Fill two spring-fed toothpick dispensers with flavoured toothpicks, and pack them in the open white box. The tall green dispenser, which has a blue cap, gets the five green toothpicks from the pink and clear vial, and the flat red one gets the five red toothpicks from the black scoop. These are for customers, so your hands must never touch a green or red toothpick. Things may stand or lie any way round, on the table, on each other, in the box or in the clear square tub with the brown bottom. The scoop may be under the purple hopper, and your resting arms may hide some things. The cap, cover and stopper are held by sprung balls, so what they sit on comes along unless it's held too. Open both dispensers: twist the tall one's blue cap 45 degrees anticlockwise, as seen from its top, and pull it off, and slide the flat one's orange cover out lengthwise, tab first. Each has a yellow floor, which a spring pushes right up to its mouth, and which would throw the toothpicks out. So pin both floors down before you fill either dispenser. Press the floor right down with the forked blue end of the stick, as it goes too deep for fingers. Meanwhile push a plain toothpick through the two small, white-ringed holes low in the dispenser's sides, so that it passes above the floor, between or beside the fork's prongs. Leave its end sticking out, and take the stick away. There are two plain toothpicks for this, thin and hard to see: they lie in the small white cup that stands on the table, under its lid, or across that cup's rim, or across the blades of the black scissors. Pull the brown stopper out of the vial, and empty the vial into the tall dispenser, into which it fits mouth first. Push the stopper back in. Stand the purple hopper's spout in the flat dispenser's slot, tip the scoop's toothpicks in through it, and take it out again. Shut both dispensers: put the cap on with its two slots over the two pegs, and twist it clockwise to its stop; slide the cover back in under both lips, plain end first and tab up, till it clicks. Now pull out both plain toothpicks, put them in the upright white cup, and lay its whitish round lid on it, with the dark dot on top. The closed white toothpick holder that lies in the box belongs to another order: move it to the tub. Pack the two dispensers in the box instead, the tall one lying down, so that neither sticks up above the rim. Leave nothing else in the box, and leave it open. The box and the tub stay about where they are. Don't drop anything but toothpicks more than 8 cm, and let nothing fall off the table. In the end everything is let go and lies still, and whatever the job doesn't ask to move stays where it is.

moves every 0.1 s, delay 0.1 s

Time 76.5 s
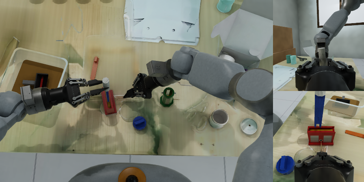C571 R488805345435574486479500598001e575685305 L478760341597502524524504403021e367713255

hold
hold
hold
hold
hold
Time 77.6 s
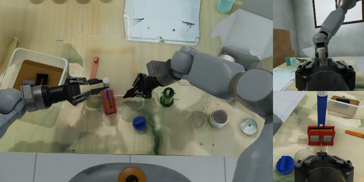C571 R488805345435574486479500598001e575685305 L478760343598501522521510403020e368714256

L501506500e503511495
L501505501
L500507501
L500506500
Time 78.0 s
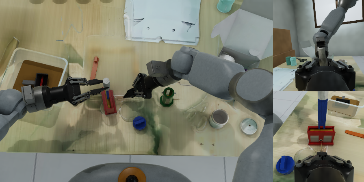C571 R488805345435574486479500598001e575685305 L478762343598501522521510403020e369717256

L500503500
hold
Le501505497
Le501505497
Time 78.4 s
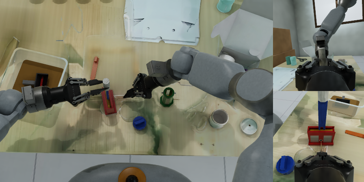C571 R488805345435574486479500598001e575685305 L478763342598502521521511403020e369717256

hold
hold
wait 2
L501505499
L501510499
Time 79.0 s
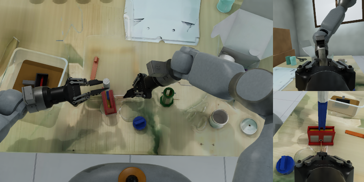C571 R488805345435574486479500598001e575685305 L479764343598502522521511403020e370719255

L500515499
L499518499
L499517499e507515495
L499515499e507516494
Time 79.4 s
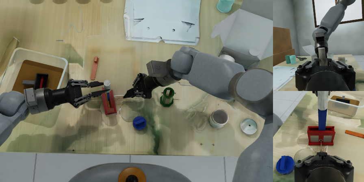C571 R488805345435574486479500598001e575685305 L479769342598502521521511403020e372722255

L499511500
L499509500
L499508500
L499507500
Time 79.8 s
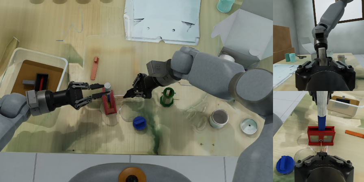C571 R488805345435574486479500598001e575685305 L479772343598501521521511403020e374726254

L499507499e505511494
L499508499e506512493
L499508500
L499505500
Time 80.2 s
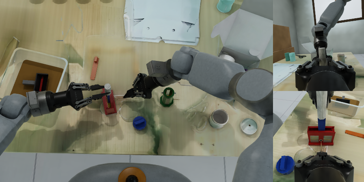C571 R488805345435574486479500598001e575685305 L479774342598501521521510403020e375728253

L499503499
L499502499
L499502499
L499502500
L499502500
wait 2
R499500500 L500501500
hold
R496500500
R494500499
R492499498 Le503507495
R493500497 Le504508494
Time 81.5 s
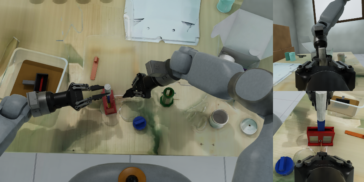C571 R487806345435575486480500598001e575685305 L479775342598502521521511403020e376730252

R494499497e503505498
R494499498e504505498
R495499497
R496500497
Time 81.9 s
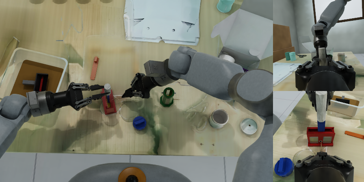C571 R486805345435575486480500598001e576686305 L478775343598502522521511403020e376731251

R497500498
R498500498
R498500498
R498500498
R498500498
R498500498
R498500498
R499500498
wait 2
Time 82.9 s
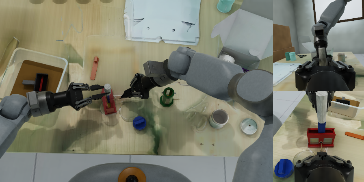C571 R486805345435574486480500598001e575686305 L478775343598501522521511403020e376731251

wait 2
R495500499
R490500498
R491500498
R493501498
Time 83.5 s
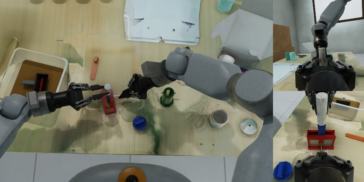C571 R483805344434574486479500598001e575686305 L478775343598501522521511403020e376731251

R494501499
R492501499500499500499e501507499
R495500499e503508498
R496500500
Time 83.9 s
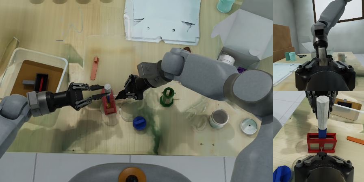C571 R480805343434574485478500598001e574687305 L478775343598501522521511403020e376731251

R497501501
R495501500
R494501500
R497501500
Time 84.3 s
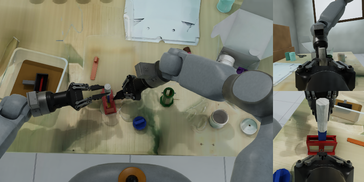C571 R478805343434574485478500598001e574688305 L478775343598501522521511403020e376731251

hold
hold
hold
R501501500500500500514
R501501500500500500514
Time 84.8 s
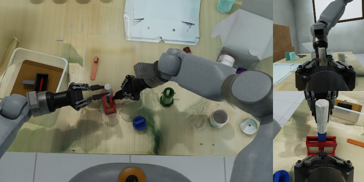C571 R478805343434574485478500598006e573689306 L478775343598501522521511403020e376731251

R501501501500500500512
hold
hold
hold
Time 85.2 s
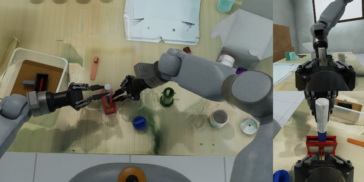C571 R478806343434574485479500598014e574688305 L478775343598501522521511403020e376731251

hold
R512490503 L500497500
R523481505 L500493500
R527478509 L499491500
R519467507 L499475502
R512455503 L499461503e491492491
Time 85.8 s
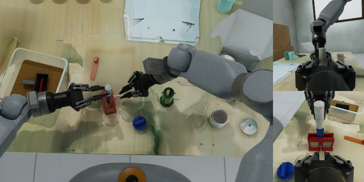C571 R486798345434574485478501598014e581683303 L479773341598503521521509403020e375729250

R515461508500506499500e528479487 L499452504e490490491
R519475511500512498500e531488484 L500451504
R518486508499512498500 L500459503
R519488508499513498507 L487473496502502506490
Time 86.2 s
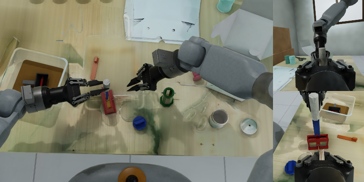C571 R493787348435576492491502600014e590676298 L479758342598503521521509403020e370724247

R524490512499516498507 L474485488502504514490
R518494507499511499505 L479489494503502510490
R518497506499511498500 L487492494503503510490
R523498510499516497500 L487500489502505514490
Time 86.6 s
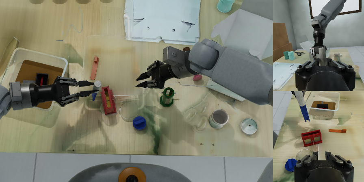C571 R502785353437578506513503599020e599674292 L470758336596523515513512402020e364714244

R530499513499519497507e524503481 L483501490503505517490e491481494
R529500511498518497507e523506481 L488504490503505517490e494486495
R526501510498518498505 L492505490503505516490
R526501511498518498500 L492505491504505516490
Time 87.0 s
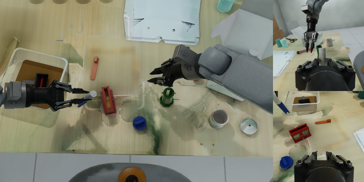C571 R513785358443580519536504593027e605674287 L465763331589544510503515401020e362709243

R528503510498518497507 L492506490503505517490
R528503511498519497507 L492508489502505517490
R527504510498519497505 L492508489503506517490
R527504510498518497500 L492509489503506517490
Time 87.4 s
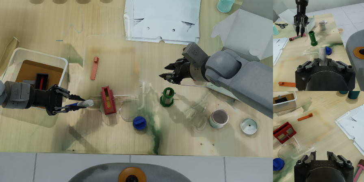C571 R526787364455584532563504577033e610676282 L459771326573569504490516402020e361705244

R527505510498518498508 L492509490503506516490
R528505511498518498508 L492509490502506516490
R529507510498518497506 L492510490502506517490
R528507511498518497500 L494510490502506516490
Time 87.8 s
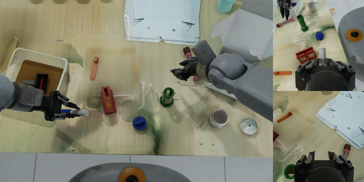C571 R537789369467586540580503560041e612677280 L454777322555583501481514403020e361704247

R527510510498518497500 L494511489502506516490
R529512512498518497500 L493512489502506517490
R529518511498518497500e493505508 L494514489502506516490
R527522512498518497500e491507510 L494516489502506515490
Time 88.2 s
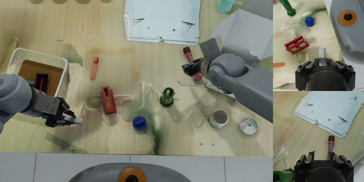C571 R548793374481588544593502537041e611680281 L449784317532595499471509405020e363706251

R518517507498511497500 L498510493501504509490
R508507502499504499500 L499515494501504508490
L494525496502504511490
L497525491500505510490
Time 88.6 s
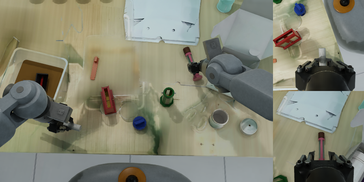C571 R553798376487589544596500528041e609681283 L445794313514599499464504407020e366709256

Re497492504 L498525493500504508490
Re496491504 L497529497501503508490e508504513
L498526496501502506490e506502512
L499520499500502503490
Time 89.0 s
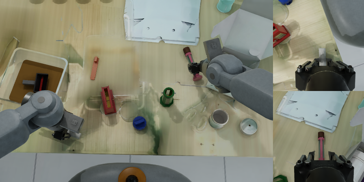C571 R553798375487589544596500528041e609679284 L444806311503600499461500408020e369712260

L500517503
L501510503501501499516
L501502501501500499516
L502499501500500500514
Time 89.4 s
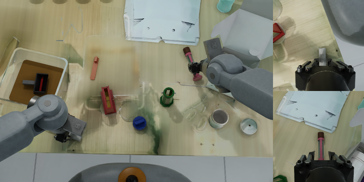C571 R553798376487589544596500528041e609679284 L444810311503600499461500408031e370713261

L502497502500501500505
L502497503
L501497504
L501497504
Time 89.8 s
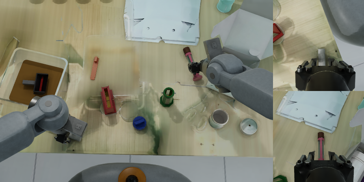C571 R553798376487589544596500528041e609679284 L444810311502600498461500408035e370713261

L501482503
L501469503
Re496493504 L502464506
Re496492504 L502476506
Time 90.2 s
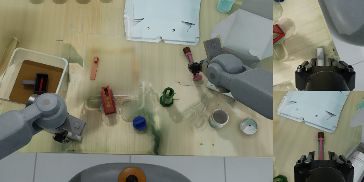C571 R552798376487589544596500528041e608678284 L443801311502600498461499408035e369710261

L502481505
L502481503e496484503
L502480505e495482504
L500483504
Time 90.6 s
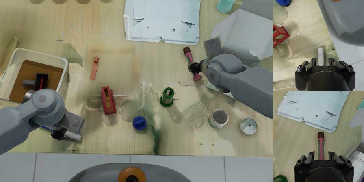C571 R553798376487589544596500528041e608677285 L443795311502600498461500408035e368706262

L501486503
L501488502
Re496494503 L502489503
Re496494504 L502490503e497486502
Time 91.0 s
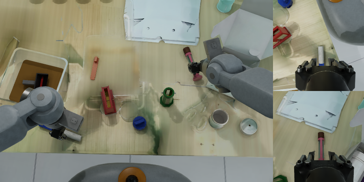C571 R552798375487589544596501527041e607677285 L443792311502600498461499408035e367703263

L502490504e497484503
L499490503
L501492503
L502494502
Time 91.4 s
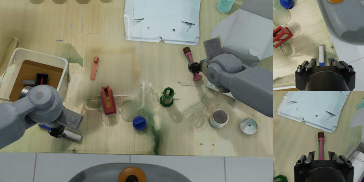C571 R553798376487589544596500528041e607676286 L443790311502600499461500408035e367700264

L502496502
L502497502
L502497501
L502497501
L501497502
L501497502
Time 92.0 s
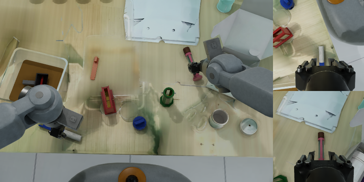C571 R553798376487589544596500528041e607676286 L444789311503600499460500408035e367700264

L501497502
L501497502
L501497502
L501498501
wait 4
R499509506
R497516510
R499517507
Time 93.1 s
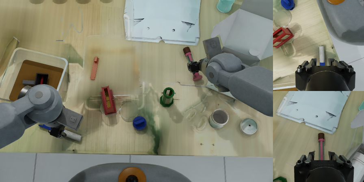C571 R552801378487589545596500528041e605677287 L444789311503600499460500408035e366700264

R500514505
R500512506
R499512505
R500508503
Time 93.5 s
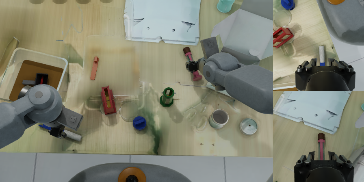C571 R551805380487589545596500528041e602680290 L444789311503600499460500408035e366700264

R500507502
R500506503
R499507502
R499507502
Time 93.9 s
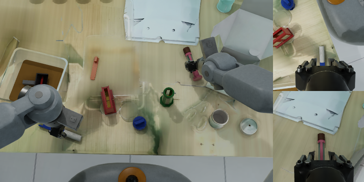C571 R551807381487589545596500528041e601681291 L444789311503600499460500408035e366700264

R499507502
R500507502
R500504502500500500460
R500502501500500500460
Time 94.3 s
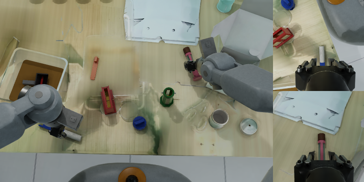C571 R551809382487589545596500528030e600683292 L444789311503600499460500408035e366700264

R500501500500500500469
R500501499500500500481
R500501499500500500481
R500501499500500500481
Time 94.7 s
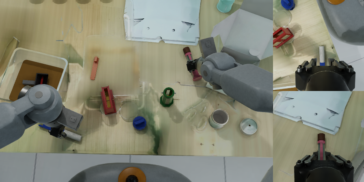C571 R551808382487588545596499528019e601681291 L444789312503600499460501408035e367700265

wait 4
R498489499503498499490 L511494509502501498500
R497477498505497499490 L522488518503502496500
R495468498506497500490 L529485523504503495500
R497477500504498500490 L517491515503502497500
R494486498507496499490e510499491 L517491514503502497500e506493513
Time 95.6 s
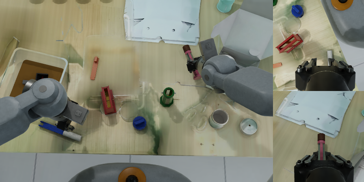C571 R550800381486586550595497531019e604679288 L452784318508600503457507410035e369701269

R493490497510495498490e511503490 L523489518503502496500e508492517
R489491493510494500490 L527486523504503496500
R492495494506496500490 L516492514502502498500
R495495494506496499490 L517492514502502497509
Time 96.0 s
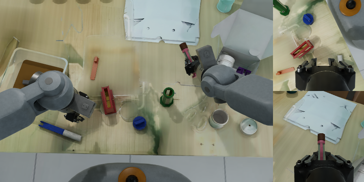C571 R547796380484578561592490538019e608679285 L461780325514599507455513412036e373699275

R493492495510495498490 L522489518503502496509
R492492493511494499490 L528485523504502495507e512493519
R494497493506496500490 L518491514502502497500e508490514
R496497494506497499490 L515492514502502498500
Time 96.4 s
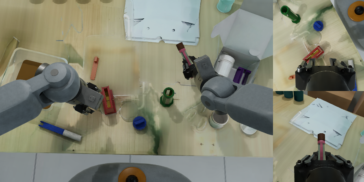C571 R544793378480569569589484542019e610680283 L470775332520597511453519414043e377698280

R493492496510495498490 L521491517503502497500
R491492492510494498490e507508492 L528486522504503496500
R496497493505496499490e506507493 L518491515502502497500
R495496495506497500490 L517491515502501497500
